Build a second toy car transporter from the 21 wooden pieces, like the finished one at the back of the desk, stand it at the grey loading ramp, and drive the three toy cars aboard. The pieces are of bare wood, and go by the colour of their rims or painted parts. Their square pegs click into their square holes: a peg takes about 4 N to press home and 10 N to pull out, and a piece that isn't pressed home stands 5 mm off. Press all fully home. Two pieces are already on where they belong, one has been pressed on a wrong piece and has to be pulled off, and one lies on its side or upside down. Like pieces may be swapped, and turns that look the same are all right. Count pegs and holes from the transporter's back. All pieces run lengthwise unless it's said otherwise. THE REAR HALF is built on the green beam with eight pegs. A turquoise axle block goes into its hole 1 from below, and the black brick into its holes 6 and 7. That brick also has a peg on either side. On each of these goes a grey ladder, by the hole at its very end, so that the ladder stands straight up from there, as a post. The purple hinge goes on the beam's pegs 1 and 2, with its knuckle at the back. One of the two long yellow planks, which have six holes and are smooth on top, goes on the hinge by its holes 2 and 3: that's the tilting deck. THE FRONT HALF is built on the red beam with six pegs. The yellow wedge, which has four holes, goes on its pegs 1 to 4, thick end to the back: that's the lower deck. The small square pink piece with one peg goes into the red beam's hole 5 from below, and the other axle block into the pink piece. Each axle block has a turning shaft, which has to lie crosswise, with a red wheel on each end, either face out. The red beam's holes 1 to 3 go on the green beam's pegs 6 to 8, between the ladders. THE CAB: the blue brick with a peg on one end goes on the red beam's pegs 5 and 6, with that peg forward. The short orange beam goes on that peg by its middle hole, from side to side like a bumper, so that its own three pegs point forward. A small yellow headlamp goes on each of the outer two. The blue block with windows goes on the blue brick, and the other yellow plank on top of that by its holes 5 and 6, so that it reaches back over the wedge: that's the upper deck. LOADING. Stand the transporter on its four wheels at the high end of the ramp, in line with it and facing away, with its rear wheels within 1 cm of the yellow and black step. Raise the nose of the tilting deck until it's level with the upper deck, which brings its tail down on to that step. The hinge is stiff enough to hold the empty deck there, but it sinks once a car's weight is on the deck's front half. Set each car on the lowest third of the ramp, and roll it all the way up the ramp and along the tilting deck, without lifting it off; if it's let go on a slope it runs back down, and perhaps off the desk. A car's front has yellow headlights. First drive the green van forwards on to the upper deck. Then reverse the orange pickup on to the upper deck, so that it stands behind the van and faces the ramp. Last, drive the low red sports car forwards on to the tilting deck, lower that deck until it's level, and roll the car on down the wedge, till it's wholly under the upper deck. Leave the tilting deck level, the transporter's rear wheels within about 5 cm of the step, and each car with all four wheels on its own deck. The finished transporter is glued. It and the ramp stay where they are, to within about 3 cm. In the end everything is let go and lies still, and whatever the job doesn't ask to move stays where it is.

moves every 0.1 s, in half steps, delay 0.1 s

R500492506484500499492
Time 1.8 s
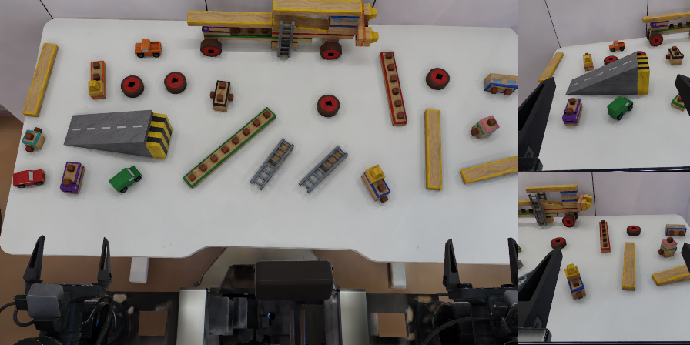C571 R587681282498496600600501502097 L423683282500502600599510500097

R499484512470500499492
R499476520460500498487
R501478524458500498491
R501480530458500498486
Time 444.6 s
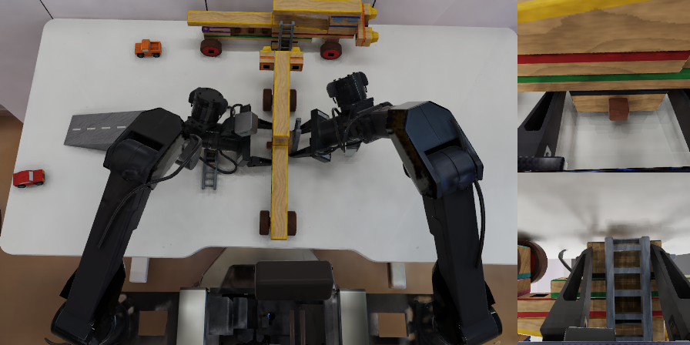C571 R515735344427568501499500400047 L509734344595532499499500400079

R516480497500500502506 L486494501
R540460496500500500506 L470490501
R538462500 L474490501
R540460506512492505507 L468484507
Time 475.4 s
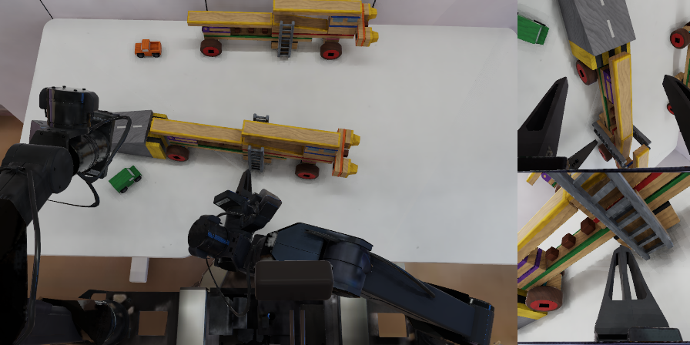C571 R491724325510520597574563479000 L430694331505585553524448582078

R484486501504502540500 L500526492495510518505
R484486501504502540500 L500526492495510520500
R486488501504504540500 L500526492495510520500
R486490501504504540500 L500526492493510518500
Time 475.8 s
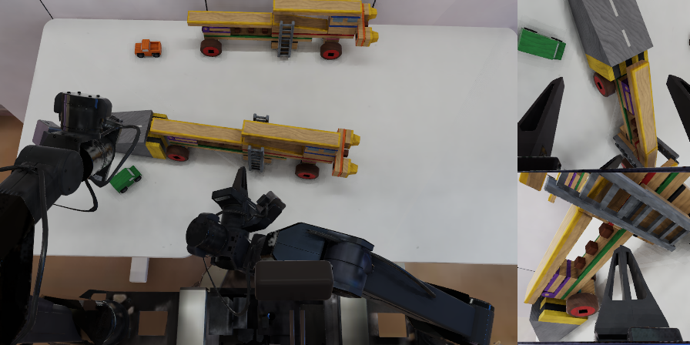C571 R489721326508519598554582479000 L429698329496586550535454582083

R486490501504502540500 L500526492493510518500
R484492501504502540500 L498526494495510520500
R486494501502502540500 L500528492495512520500
R486494501502502538500 L500528492493512520500
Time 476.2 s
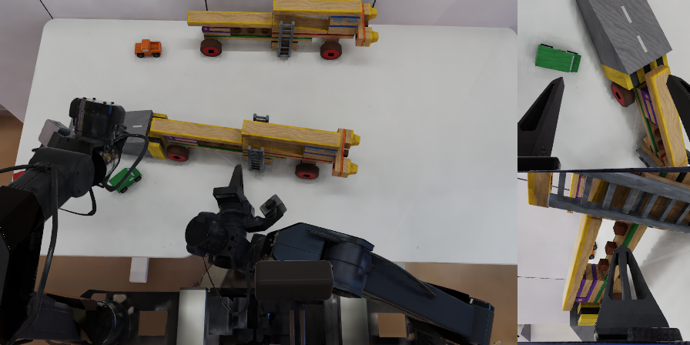C571 R487719326506518598528594481000 L428702328487586549546462580083

R486494501504502538500 L498528490493510520500
R484496501504502540500 L498528492493510522500
R486500501502502540500 L498528490493512522500
R486500501502502538500 L500530492493514522500
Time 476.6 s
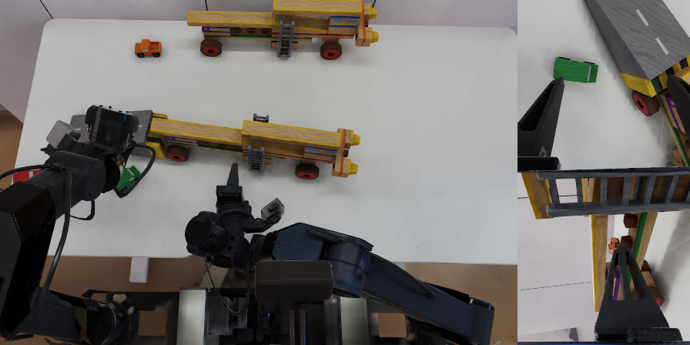C571 R485718327505516599501599484000 L427706327478585547556472578083

R484498501502502538500 L498530490493512522500
R484502501502502540500 L498532490491512524500
R486502501502502540500 L498530490491514524500
R486504501502500538500 L498532490493514522500
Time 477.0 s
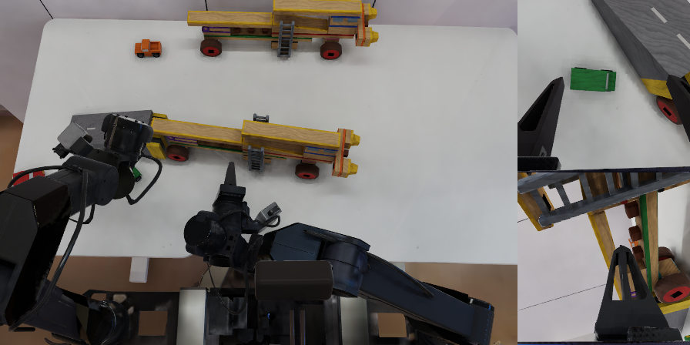C571 R483718327503515599474596486000 L425711325468583546566485574083

R486504501503500532500 L498530490493512520500
R490506502501500524500 L500524492493508514500
R492506506499500516500 L502520496496506508500
R493504512500498510500 L502518498498504506500
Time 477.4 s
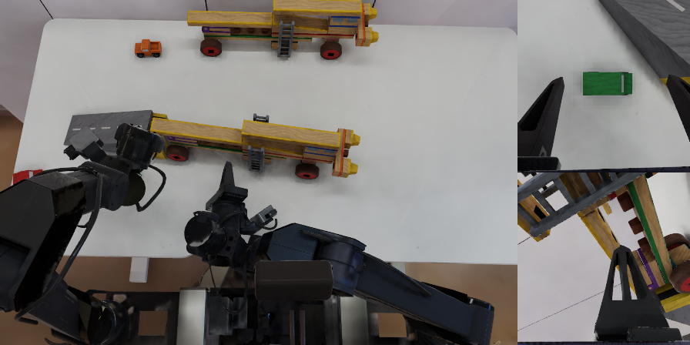C571 R482719328502514599456589488000 L425715324461580546572495570083

R493504516500498508500 L502520496498502506500
R497506518500500508500 L502520496498504506500
R499506520500502510500 L502520496496504506500
R499504514502500508500 L502514496
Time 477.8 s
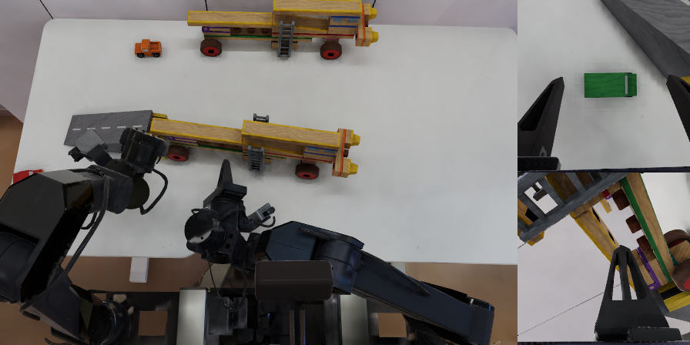C571 R481719329500514599452587488000 L424718324459579546573498568083

R500502508 L502508498
R500504504 L502504500
R500504504 L502504500
R500504504 L502504498
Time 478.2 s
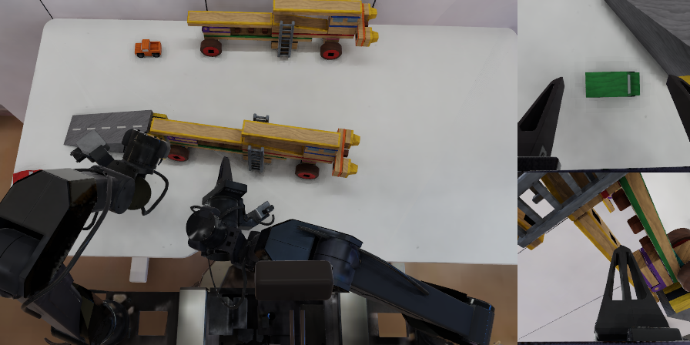C571 R480719330500513599449585489000 L425719324458579545573500568083

R500502504 L502504498
R500502504
hold
hold
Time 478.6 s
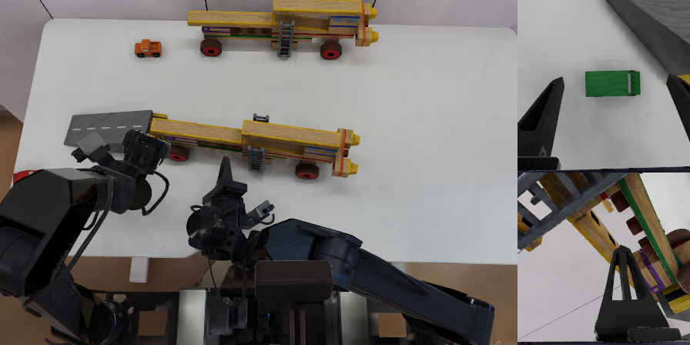C571 R480719331500513599449585489000 L425720324458579545574500568083

hold
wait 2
R503500514498502498500 L500526502
R507502528 L500550504
R508502538 L496572498498498502500
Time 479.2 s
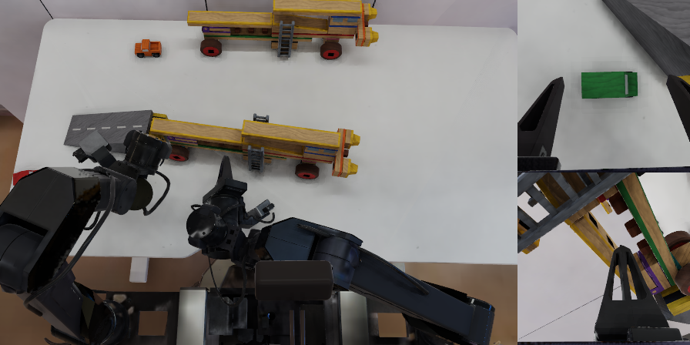C571 R481720332500514599450586488000 L425722324459579546574499568083

R506504536 L496576498
R501504522 L496552496
R499496518 L496534496
R497488520504498500500 L498524500
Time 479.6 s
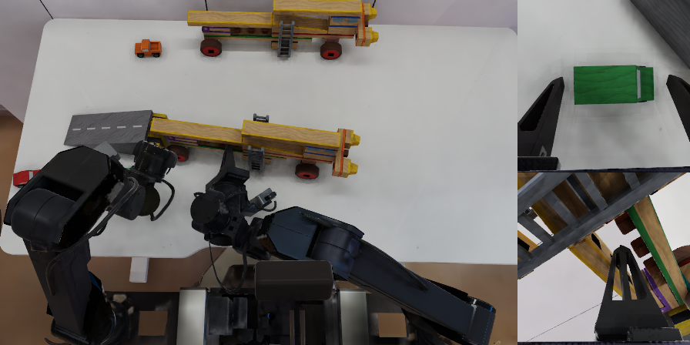C571 R482720338501514599450586488000 L425734324458579545573501568083

R499476516508500500500 L498522500
R502470506512502501500 L498518496
R496468500512500501500 L498508498498498500460
R494470498510500502500 L498502500500498500460
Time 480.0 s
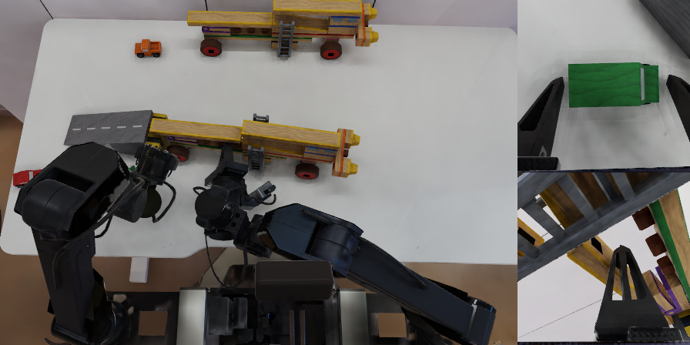C571 R481717340500509600451587492000 L425737324458579545573501568077

R494476498508500502500 L498500500500500500460
R494482498506500502500 L498500502500500500460
R494482498506500502500 L500500502500498500460
R492482498506502502500 L500500502500498500460
